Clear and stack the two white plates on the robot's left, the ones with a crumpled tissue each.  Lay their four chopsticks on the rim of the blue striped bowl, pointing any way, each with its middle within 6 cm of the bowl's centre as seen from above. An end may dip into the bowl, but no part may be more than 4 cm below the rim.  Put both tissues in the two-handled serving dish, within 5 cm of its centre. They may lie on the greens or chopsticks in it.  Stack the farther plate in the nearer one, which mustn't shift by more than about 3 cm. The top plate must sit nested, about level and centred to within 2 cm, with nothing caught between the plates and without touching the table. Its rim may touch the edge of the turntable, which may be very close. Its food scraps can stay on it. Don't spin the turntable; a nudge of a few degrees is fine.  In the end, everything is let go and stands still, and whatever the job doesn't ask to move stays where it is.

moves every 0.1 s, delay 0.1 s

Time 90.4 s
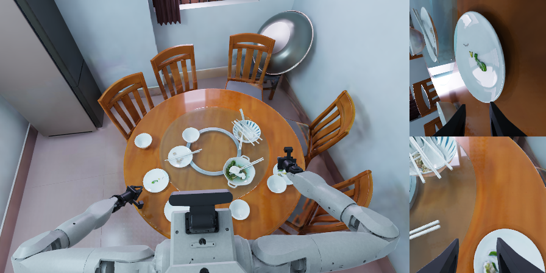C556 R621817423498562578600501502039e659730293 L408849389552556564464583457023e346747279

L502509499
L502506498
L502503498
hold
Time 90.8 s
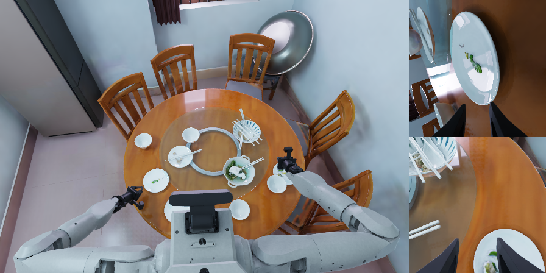C556 R621817423498562578600501502039e659730293 L408851389552556564464583456023e347749280

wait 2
L501513500
L501524500
L503530501
L507527501
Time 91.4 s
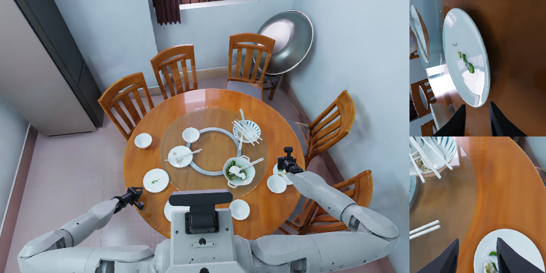C556 R621817423498562578600501502039e659730293 L408858390552557564464582456023e349753281

L506517503
L507507507
L508502509
L507500510
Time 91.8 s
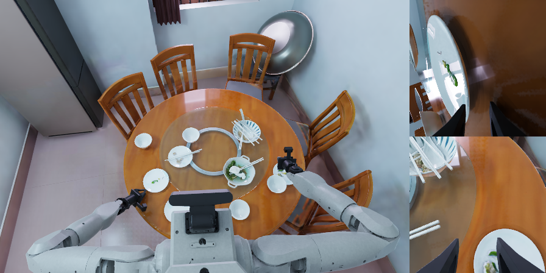C556 R621817423498562578600501502039e659730293 L411864390552557564464582456023e351758283

L505500507
L506500507
L506499507
L505499508
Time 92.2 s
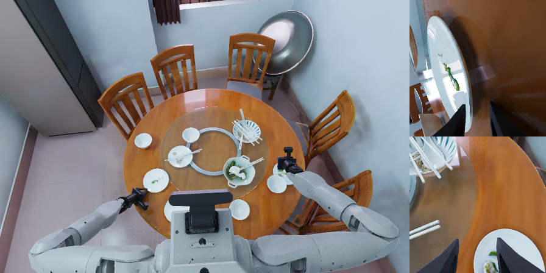C556 R621817423498562578600501502039e659730293 L413864392552557563464582456023e352760284

L506500508
L507500508
L505499506
L503499503500500501476
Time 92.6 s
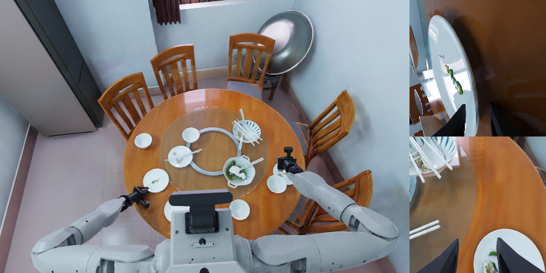C556 R621817423498562578600501502039e659730293 L415864394553557563464582456023e353761285

L500499502500500501476
L499498503500500500490
L498499503
L499499502
